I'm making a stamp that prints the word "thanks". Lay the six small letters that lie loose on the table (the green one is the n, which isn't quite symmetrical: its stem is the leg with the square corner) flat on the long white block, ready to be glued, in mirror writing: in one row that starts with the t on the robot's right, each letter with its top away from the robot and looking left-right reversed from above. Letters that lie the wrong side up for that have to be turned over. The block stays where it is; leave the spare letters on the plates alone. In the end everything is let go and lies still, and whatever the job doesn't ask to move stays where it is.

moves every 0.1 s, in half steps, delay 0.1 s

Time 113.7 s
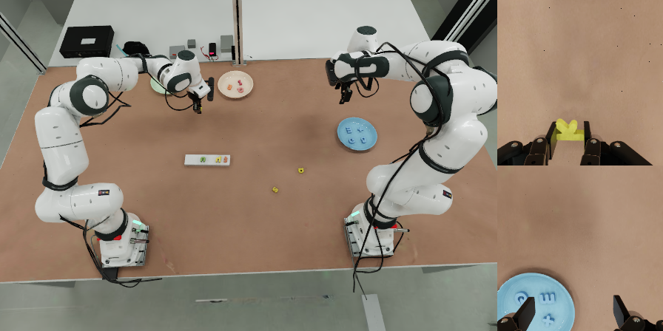C563 R610754472500600500494500600089e633632369 L438785478499600501505501400033e370665395

L498470450498444498490
L502484454498444496490
L502492458500444496490
L502498460500444496490
L500500462500444496490
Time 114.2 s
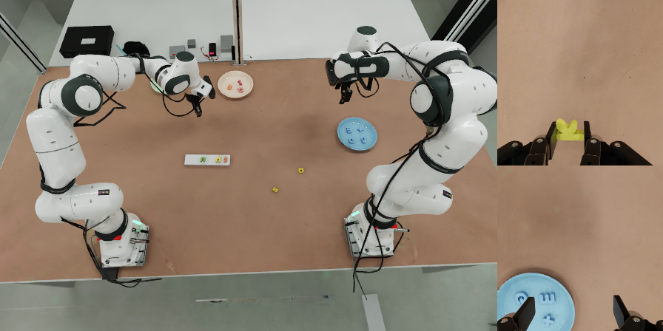C563 R610754472500600500494500600089e633632369 L438781469498600499540500408033e371657389

L501498464500444496490
L503496466502444496490
L505494466502444498490
L505492464504444498490
L505490464504444498490
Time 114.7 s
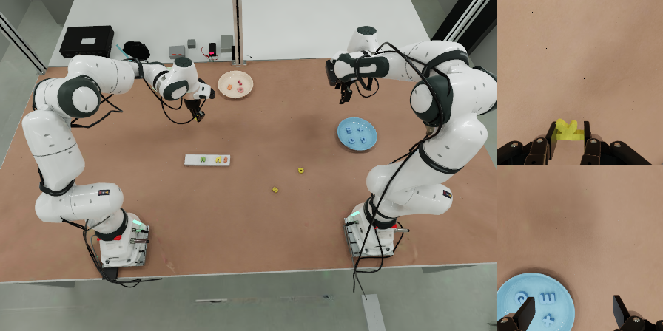C563 R610754472500600500494500600089e633632369 L438782461499600498570500428033e371652385

L505490464504444498490
L505490466502444498490
L505490466502444498490
L507492468502444496490
L507492468504444496490
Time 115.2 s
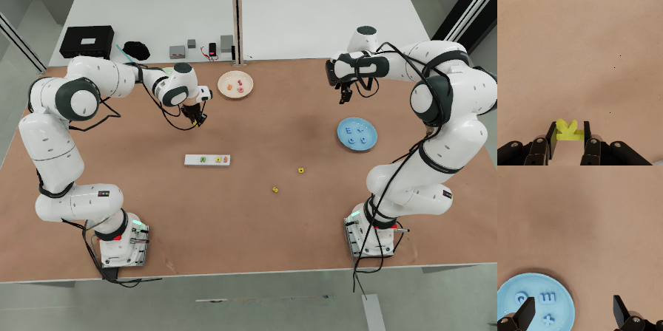C563 R610754472500600500494500600089e633632369 L438782453498600498590501457033e374648380

L507492468504444496490e526470461
L507490466504444498490
L507488466504444498490
L509486466504444498490
L509486468504444496490
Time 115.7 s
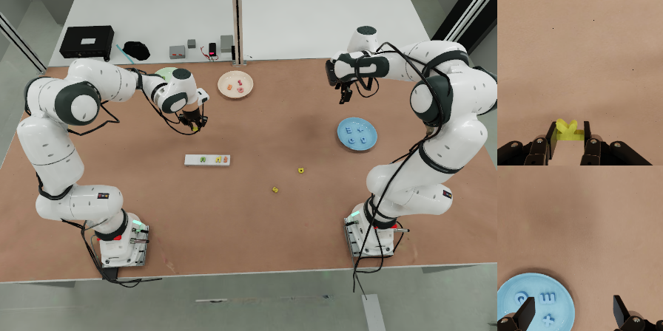C563 R610754472500600500494500600089e633632369 L438782445499600498600501492033e377644375

L509488468504444496490
L507490468504446496490
L509490468504446498490
L509490468502444498490
L511488468502444496490
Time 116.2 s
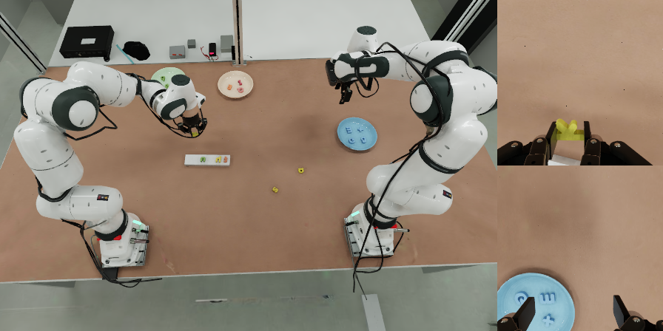C563 R610754472500600500494500600089e633632369 L438782437498600498596502528033e379640370

L511488470504444496490
L511488470504446496490
L509488468504444496490
L511488468504444496490
L511488468504444496490
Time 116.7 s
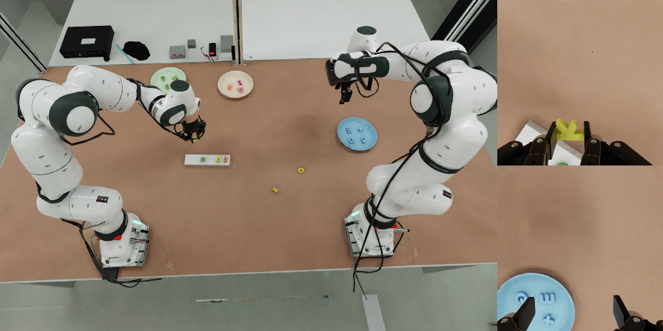C563 R610754472500600500494500600089e633632369 L438782430499600498580502560033e380637365

L511488468504446496490
L511488470504446496490
L511486470504446496490
L513486473504450496490
L513486475504452496490
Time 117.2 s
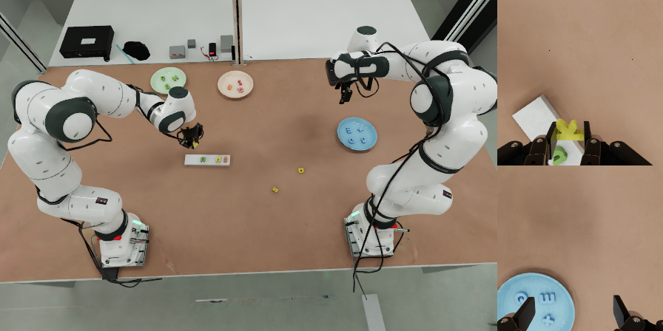C563 R610754472500600500494500600089e633632369 L438782422499600498554502584033e381635360

L513486477504454496490
L513486479504456496490
L513488481504460496490
L515488483504464496490
L515498487504466496490
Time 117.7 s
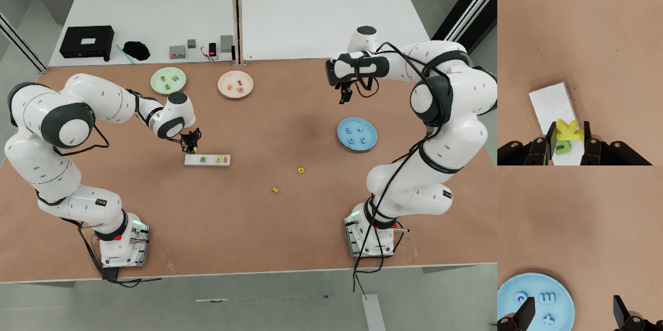C563 R610754472500600500494500600089e633632369 L438782416498600498528502596033e382633356

L514506489504468496490
L514514491504472496490
L514518493504476496490
L516518497504480496490
L516518501504484496490
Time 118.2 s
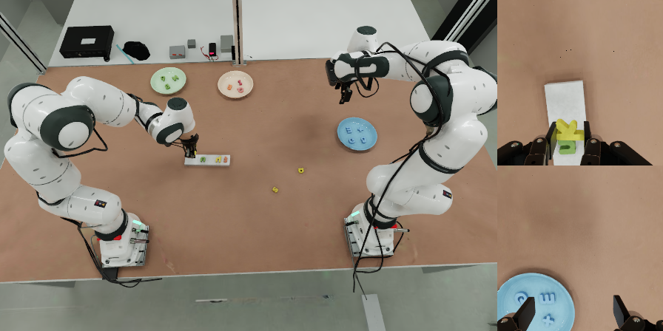C563 R610754472500600500494500600089e633632369 L438784412499600499509502600033e383633354

L518518505504486496490
L518518507504490496490
L518518509502494498490
L520518511502496498490
L519516513
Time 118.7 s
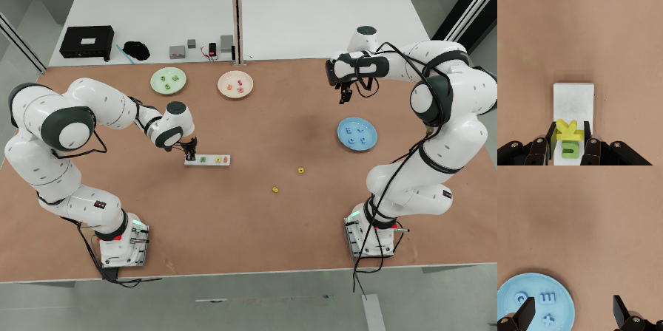C563 R610754472500600500494500600089e633632369 L438786409499600499499501600033e383633354

L521514515
L521512515
L521512517
L521512517
L519512515
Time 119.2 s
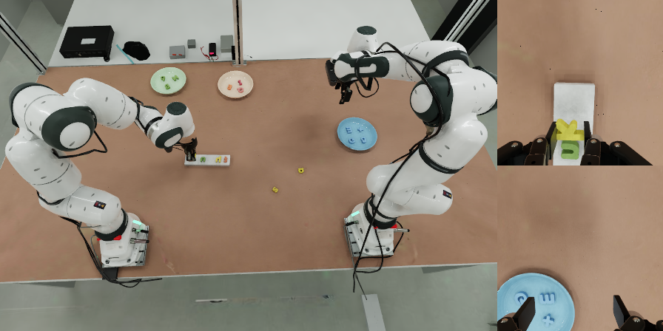C563 R610754472500600500494500600089e633632369 L438787410499600500498500600033e383633355

L516514511
L510514506
L502516502
L498514498
L498508500
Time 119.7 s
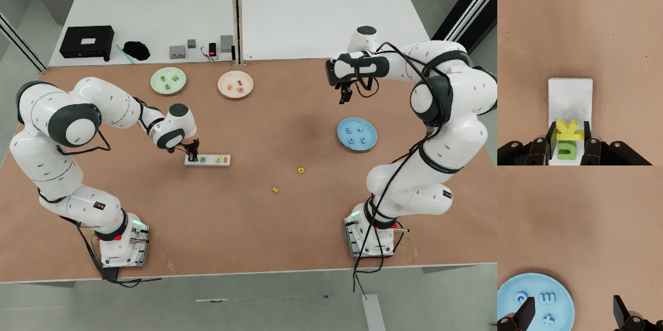C563 R610754472500600500494500600089e633632369 L440790410500600500499500600033e385635358

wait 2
L498496502
L500494502
L498494502
L498494502
L498494502
L498496500
L498496500
L498496500
L498496500
L498496500
L494498498
L492502496
L492504496
L492506496
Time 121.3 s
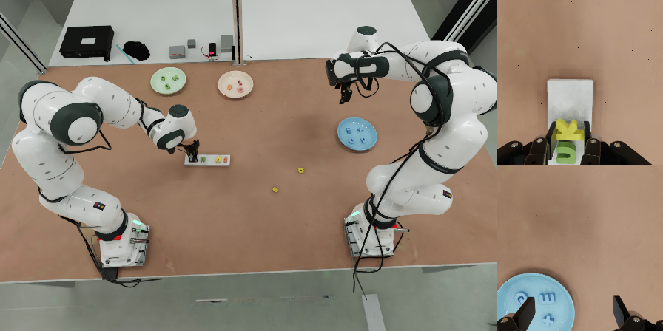C563 R610754472500600500494500600089e633632369 L439791410500600500499500600033e385635359

L494504494
L494504494
L496504494
L496504494
L496504494
L496504494
L498502496500500500540
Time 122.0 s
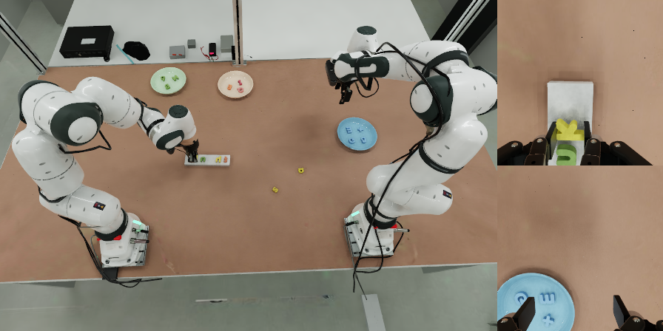C563 R610754472500600500494500600089e633632369 L439791410500600500499500600033e385635359

L498502498500500500540
L500498500500500500540
L500494500500500500540
L502482500500500500533
L502472500500500500520
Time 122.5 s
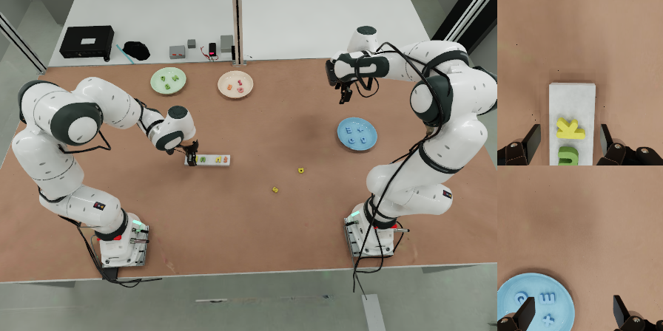C563 R610754472500600500494500600089e633632369 L438792410500600500499500600076e385635359

L512468496500508502506
L522466489500516506500
L541472478500530510500
L559480472499542516500
L571484473501550518500
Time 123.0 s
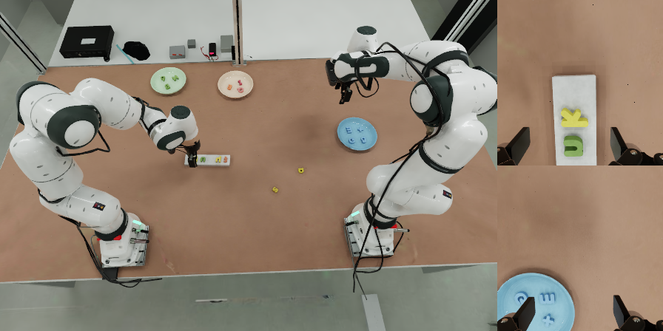C563 R610754472500600500494500600089e633632369 L442789408498600501507499600089e386634357

L579490475501554518500
L581496477501552518500
L583504477501552518500
L583512477501552518500
L585516477501554518500
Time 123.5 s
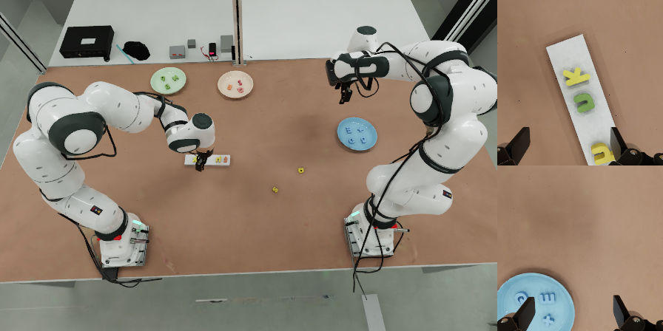C563 R610754472500600500494500600089e633632369 L454785402488599509538496592089e391635355

L585516475501554518500
L587516478503554518500
L587514478503554518500
L587512478505554518500
L587512478507554518500
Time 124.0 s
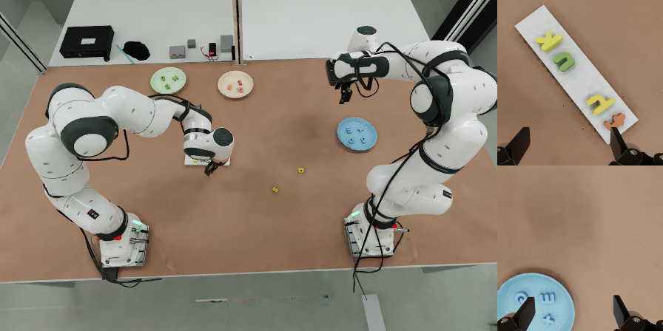C563 R610754472500600500494500600089e633632369 L468786397483597520567496575089e398638356

L587512478507554516500
L587512476507552516500
L587512476509552514500
L587512478509552514500
L587512476511552512500
